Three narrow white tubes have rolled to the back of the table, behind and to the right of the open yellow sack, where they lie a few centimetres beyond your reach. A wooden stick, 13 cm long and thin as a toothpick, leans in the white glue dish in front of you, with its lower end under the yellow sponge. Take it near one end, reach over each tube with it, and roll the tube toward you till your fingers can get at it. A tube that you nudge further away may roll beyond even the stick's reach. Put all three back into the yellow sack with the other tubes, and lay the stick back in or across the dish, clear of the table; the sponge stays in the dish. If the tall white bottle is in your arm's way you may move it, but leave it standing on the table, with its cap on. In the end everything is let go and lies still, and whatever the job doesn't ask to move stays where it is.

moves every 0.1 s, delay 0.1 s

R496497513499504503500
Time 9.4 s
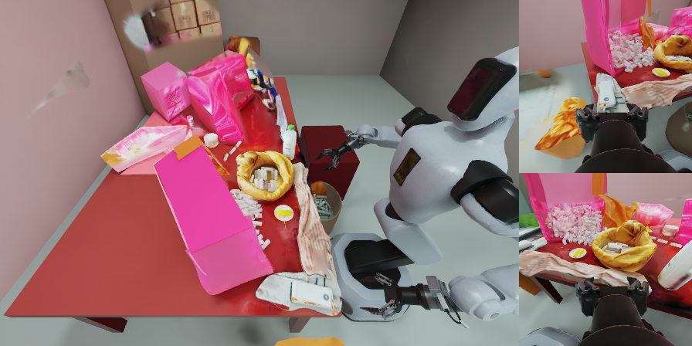C544 R585704469422559480474497596090e732661465 L587704303422560520527502596090e734653302

R492493525499508506500
R489492533499510508500e501502495
R489491533498510508500e500499500
R492494534499510507500
R491493534499510507500
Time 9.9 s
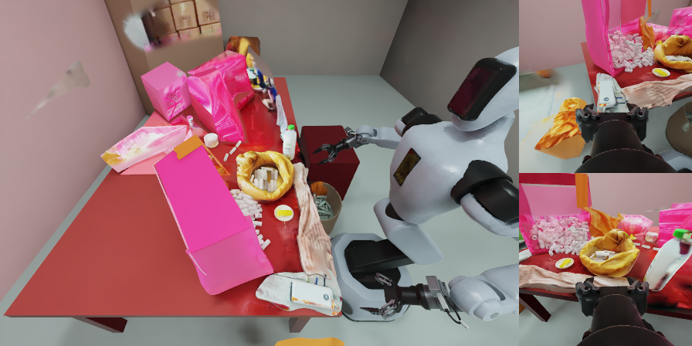C544 R581700483413548492489497599090e732663463 L587704303422560520527502596090e734653302

R489492533498510508500e496507499
R489491534498511508500e496505502
R491494533498510507500
R490493532498510508500
R489492534499510508500
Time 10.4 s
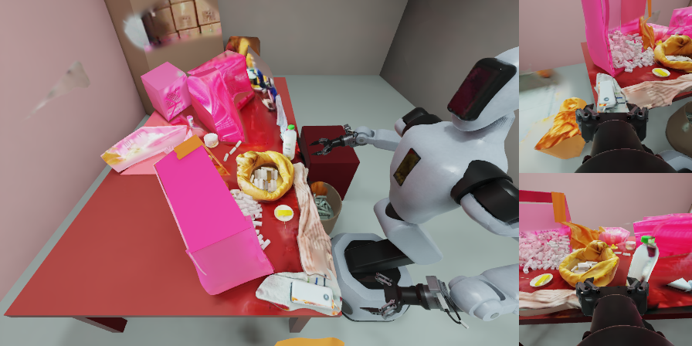C544 R576696498407536505506500600090e729667461 L587704303422560520527502596090e734653302

R489491533499510508500e491509503
R490491534498511508500e491507506
R490494531498510507500
R493496518499505504500
R494496516499505504500
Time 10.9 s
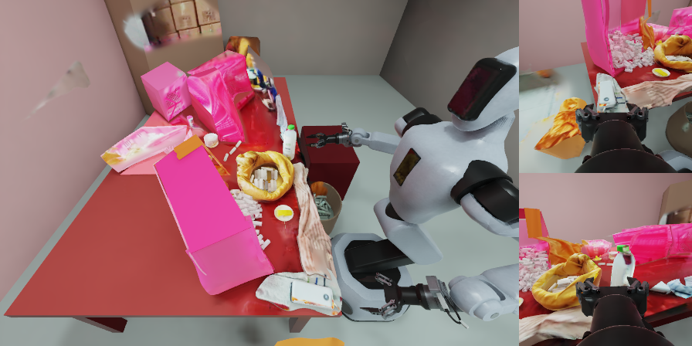C544 R571692514405524521523504597090e724673461 L587704303422560520527502596090e734653302

R494495519499506505500e495503506
R494495520499506505500e495502509
R497499512499503502500
R497499509499503502500
R496497510500503503500
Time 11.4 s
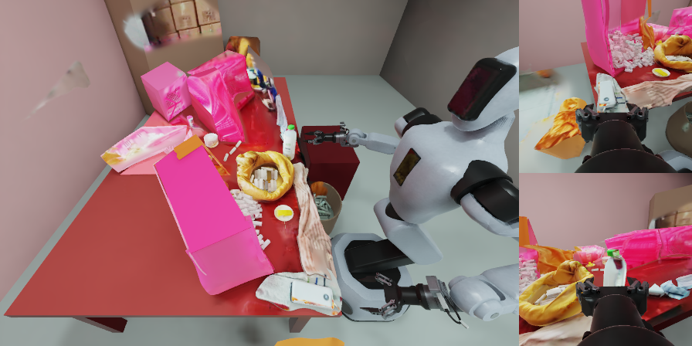C544 R569690522406518528530507595090e721675463 L587704303422560520527502596090e734653302

R496497509500503503500e498499507
R498499508499503502500e500496509
R498500505
R499501506500502501500
R499500507
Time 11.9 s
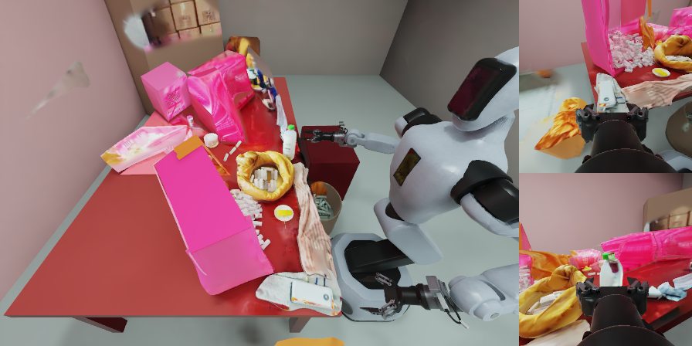C544 R567688526407515532534509594090e720675465 L587704303422560520527502596090e734653302

R498499506500502501500
R498499505
R499499502e501496506
Re502495506
hold
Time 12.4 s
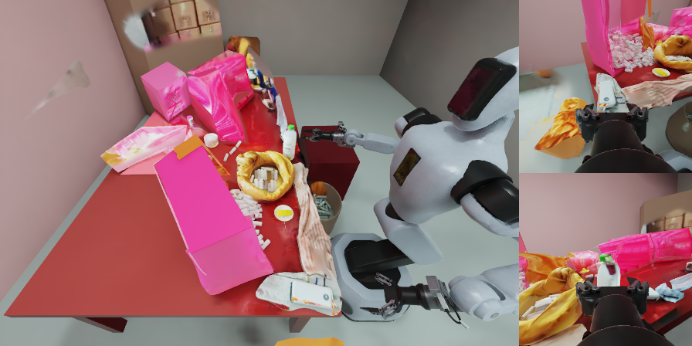C544 R567688527407514534535509593090e719676466 L587704303422560520527502596090e734653302

hold
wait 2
R488502504
R475504508
R469504509
R471505509
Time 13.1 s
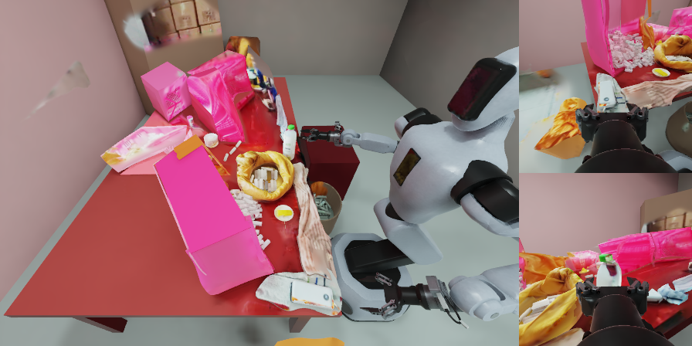C544 R561689529407514534535509593090e715678470 L587704303422560520527502596090e734653302

R483503506
R486502505
R485503506
R488501504
R490502504
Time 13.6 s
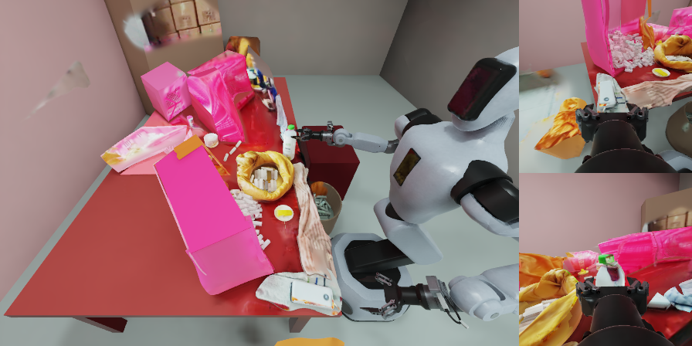C544 R552690532407514534535509593090e706681475 L587704303422560520527502596090e734653302

R489502504
R491501504
R496501502500500500460
R499501501500500500460
R499499500500500501460
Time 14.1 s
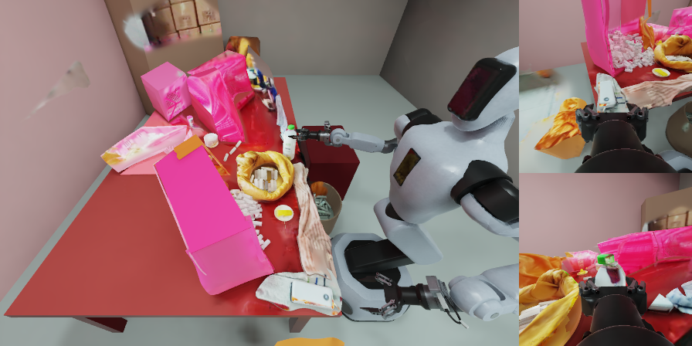C544 R549691533407514534535510593078e704682477 L587704303422560520527502596090e734653302

R499499500500500500460
R499499500500500500460
R499499499500500500460
R500490499
R500481500
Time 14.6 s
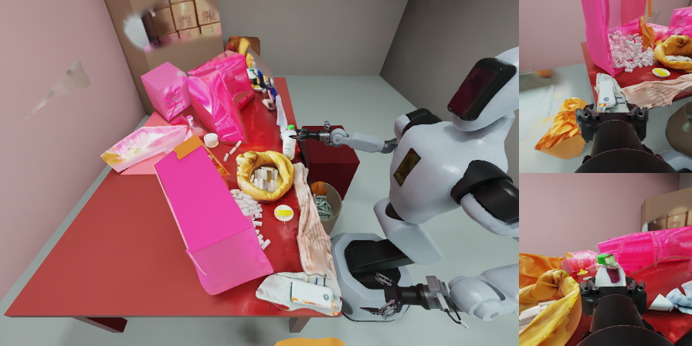C544 R549691533407515534536510593078e703682477 L587704303422560520527502596090e734653302

R500482500
R499489500
R500497500
R500497500
R500497500
R500497500
R500497500
R500497500
R500498500
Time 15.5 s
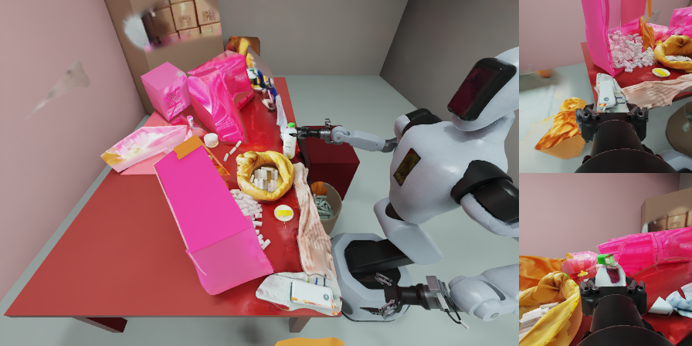C544 R549687533407514534536510593078e703682477 L587704303422560520527502596090e734653302

hold
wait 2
R491499511
R483499522500501500490
R479500529500502500490
R479503529500502500490
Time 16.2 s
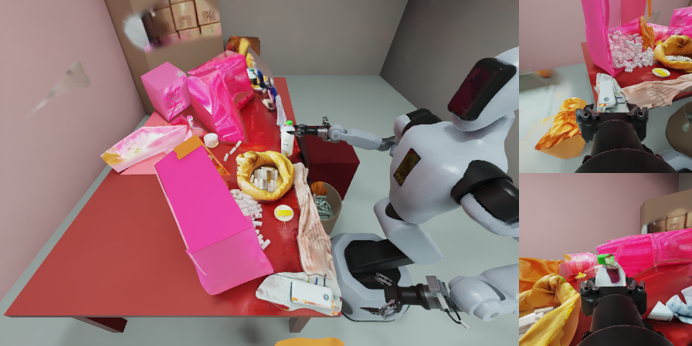C544 R544686540407514535537509593078e698682482 L587704303422560520527502596090e734653302

R479503530500502500490
R479502529499502500490
R479501530499502500490
R480502530500502499490
R481503531500502499490
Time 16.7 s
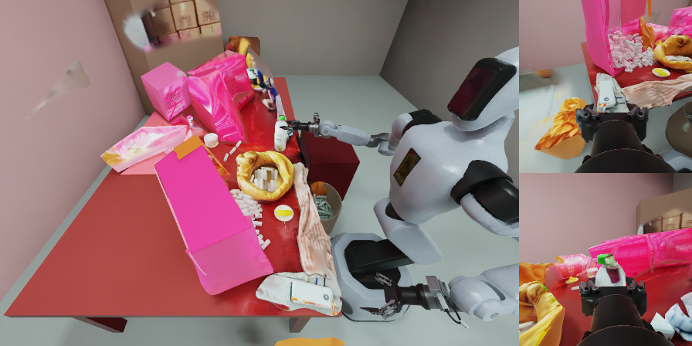C544 R534686555409514539540509591078e685682489 L587704303422560520527502596090e734653302

R482503531499502500490
R483502532499503500490
R484502532
R485501533500502500490
R487502535500503500490
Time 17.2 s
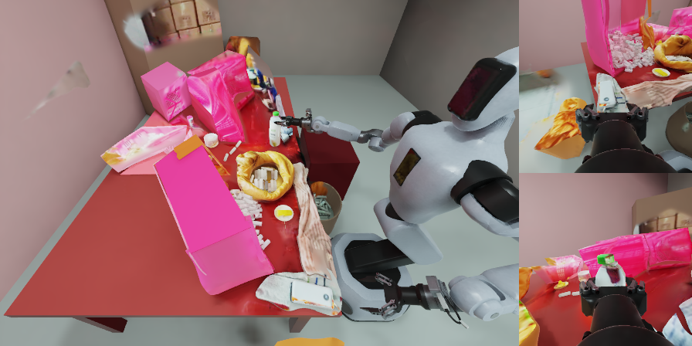C544 R526686571410514542543510590078e673680496 L587704303422560520527502596090e734653302

R489502535
R490502533500502499490
R494502522
R494502518500502500490
R494503518
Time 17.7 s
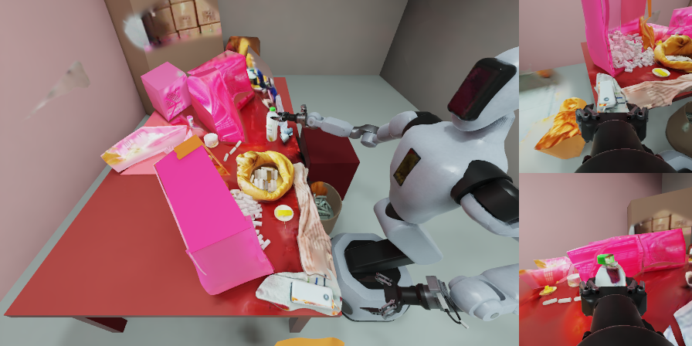C544 R521687584412514545546510588078e663676501 L587704303422560520527502596090e734653302

R494501519
R496501513
R497504509
R497506508500501500490
R497505508e490501498
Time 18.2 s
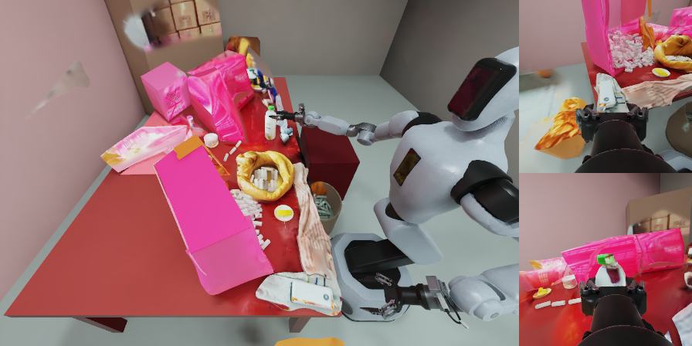C544 R520687590412514546547510587078e658675502 L587704303422560520527502596090e734653302

R498504505
R499505502
R499506501
R499507499
R499508499
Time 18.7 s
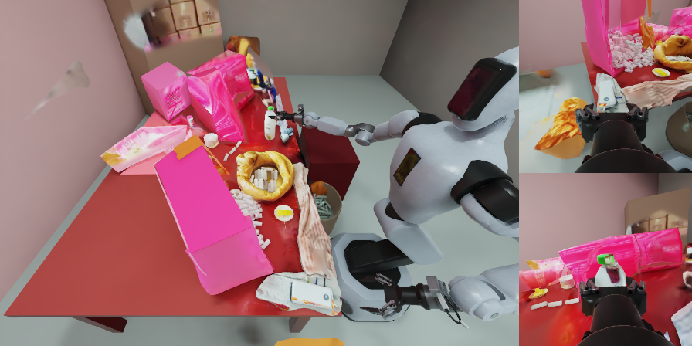C544 R519689592413514547548510587078e656675502 L587704303422560520527502596090e734653302

R499506499
R499503499500500499514
R499501499500500500512
R499500499500500500510
R500504500
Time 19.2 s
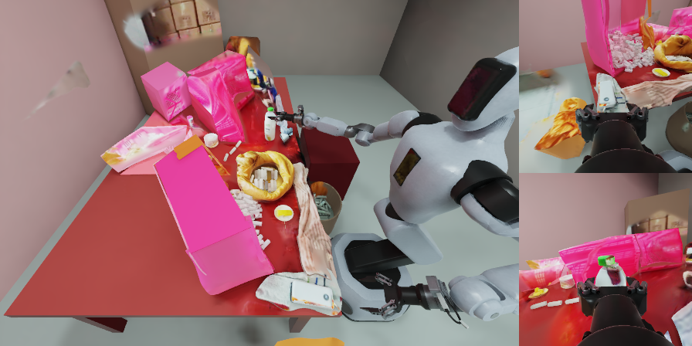C544 R519689592413513547548510587088e656675501 L587704303422560520527502596090e734653302

R500505499
R500505499
R500504499
R500503500
hold
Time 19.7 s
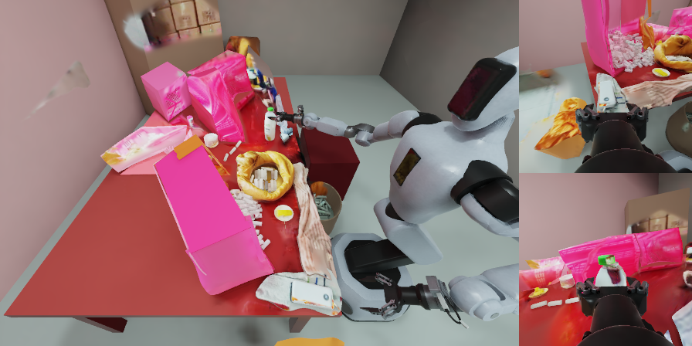C544 R519690591413513547548510587088e657676501 L587704303422560520527502596090e734653302

hold
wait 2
R512498493
R525496487
R532495483
R532493481 Le501489490
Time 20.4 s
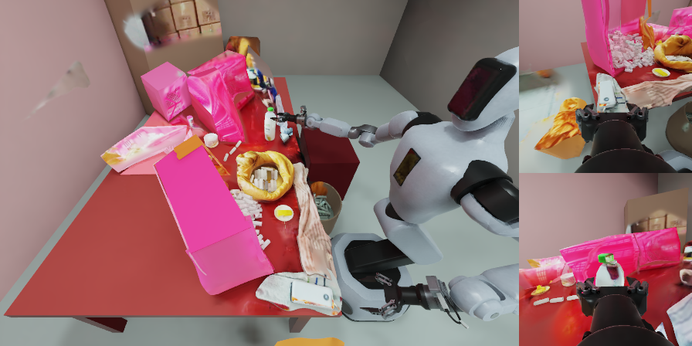C544 R527690588413514547548510587088e665677499 L587704303422560520527502596090e734653301

R526494476500497500500 Le501487487
R522496471501495500500 L502502501
R513498466501493500500
R506502463501491499500
R502502462501490499500 Le500487487
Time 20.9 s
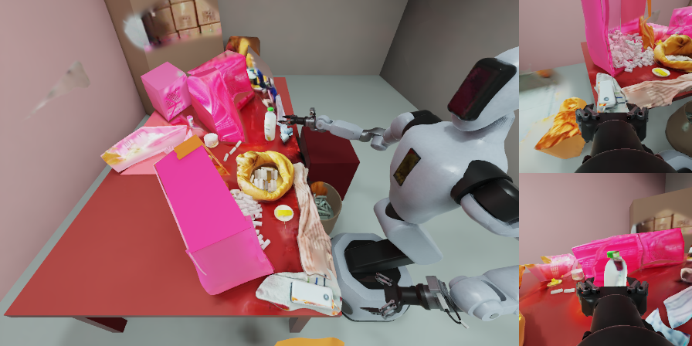C544 R536690573409514539540508591088e680679495 L587704303422560520527502596090e735650299

R502503463501490500500 Le500485485
R503504463501490500500
R503504463501491499500
R502504463501491499460
R502503462501490500460 Le499488488
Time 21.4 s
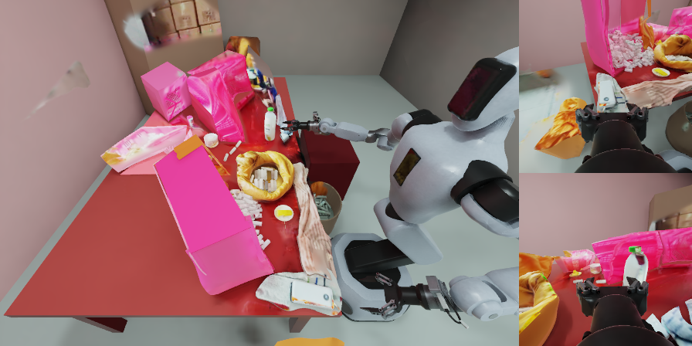C544 R536692555404515523524507597079e687678494 L587704303422560520527502596090e735647296

R503504462501490499460 Le499486487
R503505462501490499470
R502504462501490499482e509500495
R502505462501491499491e508501495
R502504462501491500500 Le498489489
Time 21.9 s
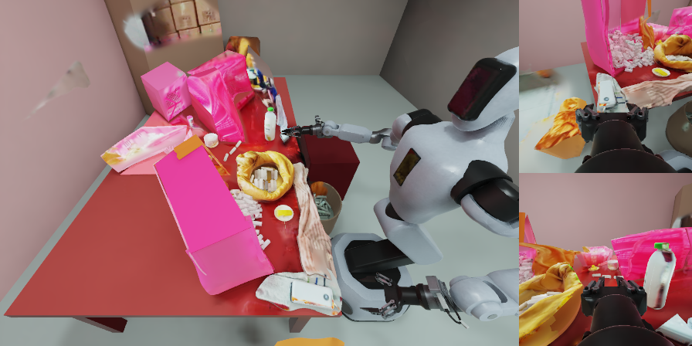C544 R537694536402517507508505600030e692677493 L587704303422560520527502596090e734644293

R503504461501490500500 Le498487488
R503505462501490499500
R503504463501490499500
R502504462501490499500
R502504462501490499500
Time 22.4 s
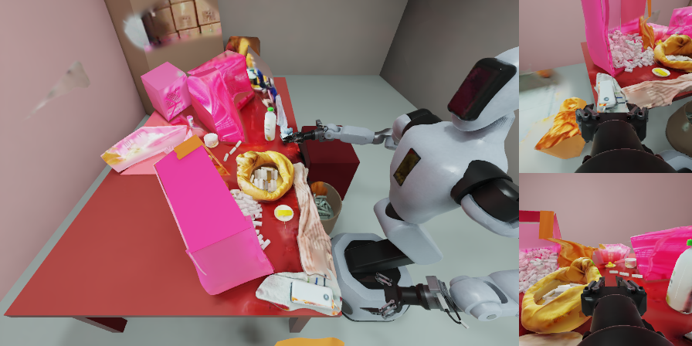C544 R538696519402518492493504600030e695676492 L587704303422560520527502596090e734642291

R502504461501490500500 Le498490490
R503504462502491500500 Le498489490
R503505462501490499500 L493503512496505499460
R503504461501490499500 L484505523491509499460
R502503463501490499500 L479503532490512500460
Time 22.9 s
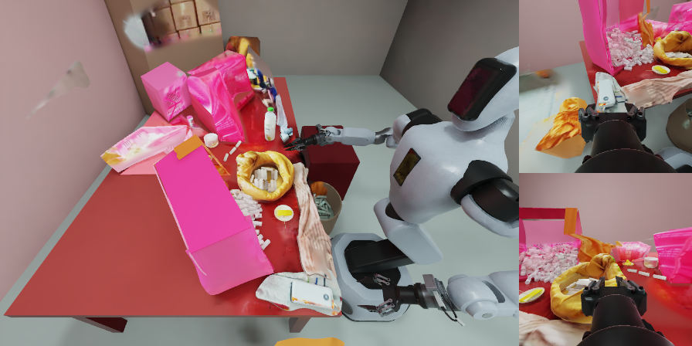C544 R539699499405519475475502597030e696674493 L584706306424562520532508594062e728640283

R503504461501490499500 L479503535490512500468
R503503462501490500500e498501501 L480504534490512500480e453498453
R503503461501490500500 L480504535490513500490e445495451
R502502462501490500500 L482506534490513499500
R502502462501490500500 L480505534490513499500
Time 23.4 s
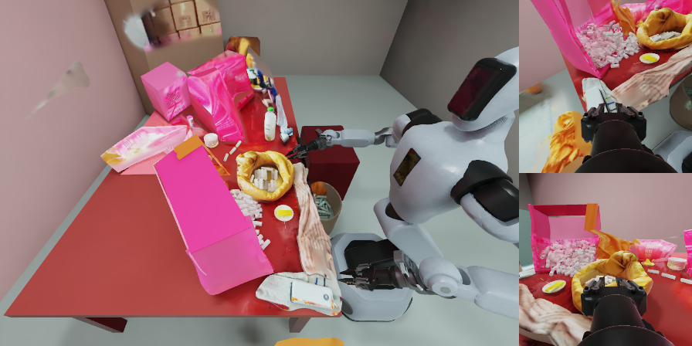C544 R541702480411522459459501591030e695674494 L575709321430567524551524583031e705641264

R501502462501490500500 L480505533490512499500e425492462
R502503462501490500500 L480505532490512499500e419487466
R502503462501490500500 L482507531489513499500
R502503462501490499500 L480507530489512500500
R502502461501490499500 L480507528488512499500e410469489
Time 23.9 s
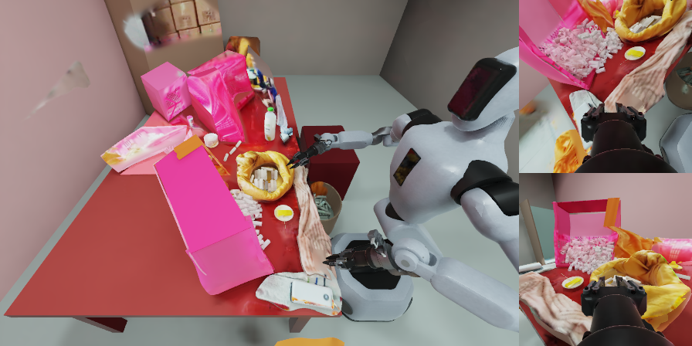C544 R542704462420523445444500583030e691674496 L565711337436572526567536566031e671639251

R502502462501490500500 L479509528486513499500e394455498
R503503462501490500500 L475510527483514499500e375442510
R503503462501490500500 L470512526478516499500e359424524
R503502462501490500500 L465514524474519499500e351414538
R503503462501490499500 L460516519469521500500e347401552
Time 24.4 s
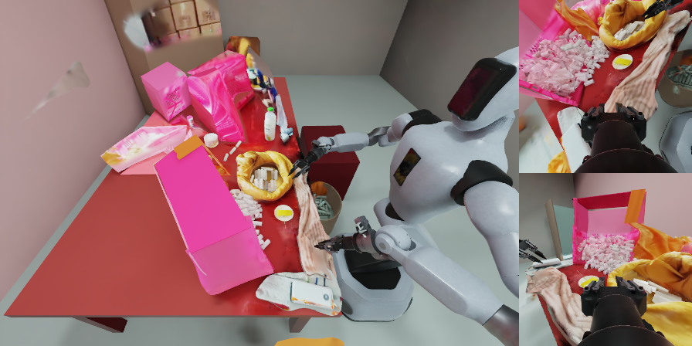C544 R543706443430525433431499572030e684675498 L562713357442574534576534556031e639633254

R502503462501490499500e484509497 L454516510465522502500e351390567
R502503462501490500500e483510495 L448515500462521504500e363384579
R502502463500491500500 L443513493462520505500e384387588
R503504464500491499500 L441508491466517507500e413402589
R502502478500494499500 L455498489480508506500e456437560
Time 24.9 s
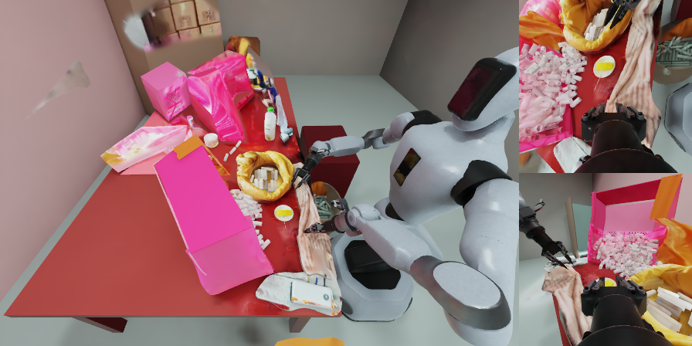C544 R545708425443527423420499559030e676679496 L548719370450584521587547515031e599611276

R501502481500495500500 L477501502491505502500
R501503480501495500500 L489507511493505499500
R502502477501494499500 L486504516494506500500e483483539
R501501486500496499500 L490501510497503500500e489480531
R500501489500497500500 L490501505497502501500
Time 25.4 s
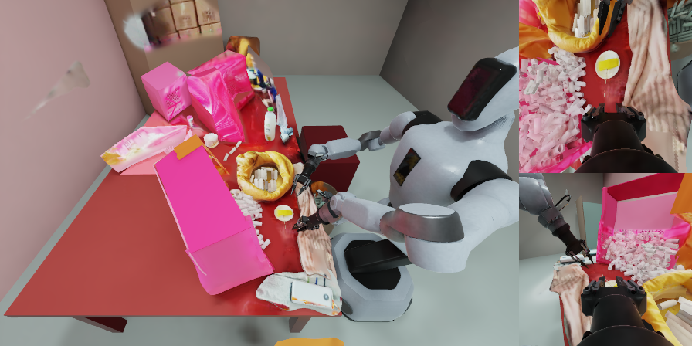C544 R545709416450529418415500552030e670681495 L541720375451586515587549499031e585594298

R501502490 L493503505497502500500
R501500489500497500500 L494503507498502500500e494484528
R501500491 L494502505499501500500e496480530
R500500493500498500500 L493501503498501500500
R501502493 L494501501498501500500
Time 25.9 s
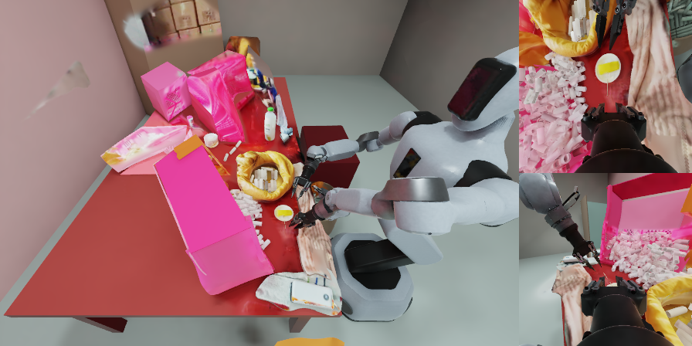C544 R546710411453529417413500549030e668682495 L539721378453587514587549493031e583587311

R500501494500498500500 L495501503e499490520
R501501494 L496502503499501500500e499489522
R500500495 L495501502
R501500496 L496501500
hold
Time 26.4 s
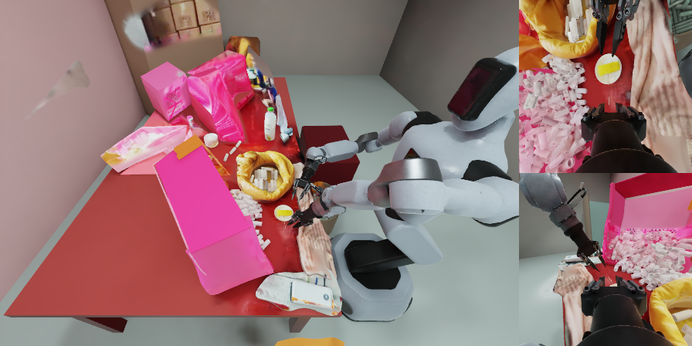C544 R546711409454529416412500548030e666682494 L537722380453587512587548489031e582583318

hold
hold
hold
hold
hold
hold
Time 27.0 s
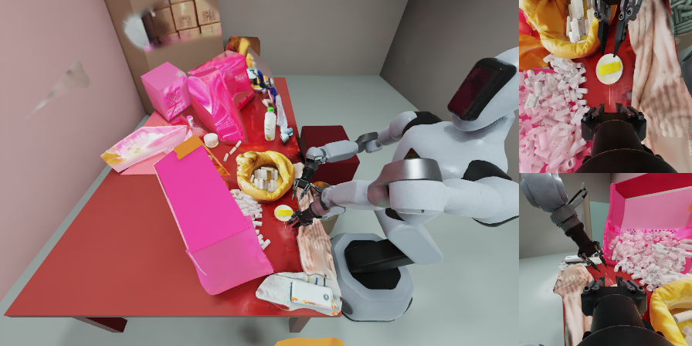C544 R546710408454529416412500548030e666683494 L537722380453587513587548490031e582584318

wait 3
L495509501500501500500
L490518502500503500500
L489521502499503500500
L490518502
L492514503
L494512502
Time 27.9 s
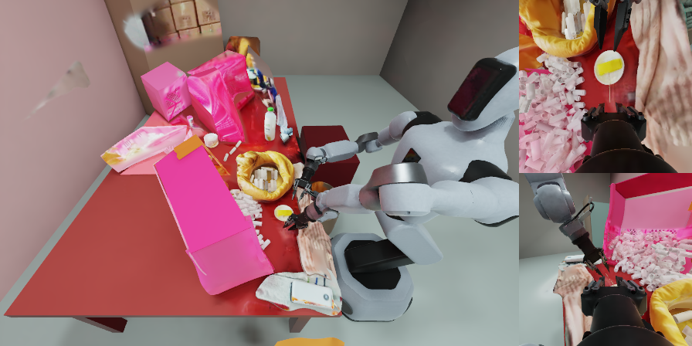C544 R546710408454529416412500548030e666683494 L533729381453587514587548488031e580589320

L497507501500501500469
L499503501500501500469
L500500500500500500479
hold
hold
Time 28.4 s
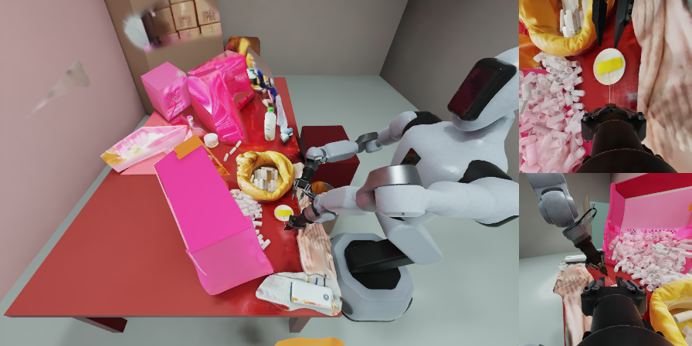C544 R546710408454529416412500548030e666683494 L531732381453587514587549488000e579591322

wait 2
L500496499496500500500
L500492496493500500500
L500490489495501500500
L499491481
L499491477502502501500
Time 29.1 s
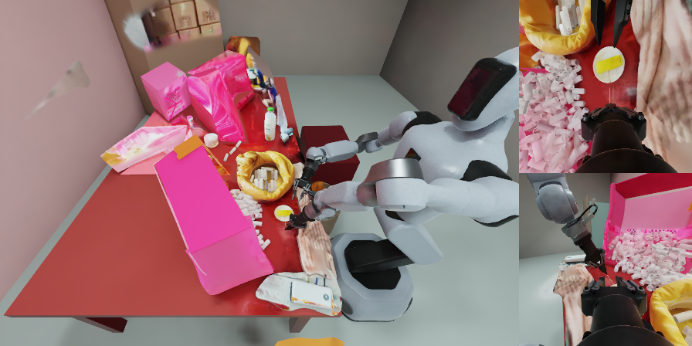C544 R546710408454529416412500548030e666683494 L532729378453588509587547485000e580588322

L499489479504503502500
L500486488508507505500
L500483498511512507500
L501488502512513506500e511503462
L498492505513512507500e508511465
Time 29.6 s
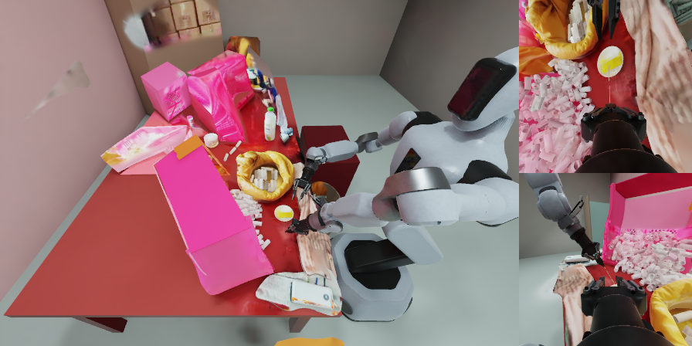C544 R546710408454529416412500548030e666683494 L531723374449582527580557480000e584584310

L498496507514512507500
L499498507513512506500
L497499501507506503500
L496499500506505503500
L497496506508508504500
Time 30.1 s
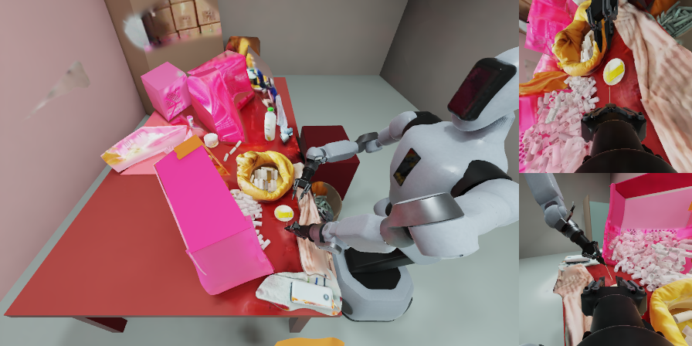C544 R546710408454529416412500548030e666683494 L530719379450567555569569479000e587590298

L497499501507507504500
L497500500504504503500
L498500501504504503500e502511491
L498498504506506503500e502514490
L497498504507506503500
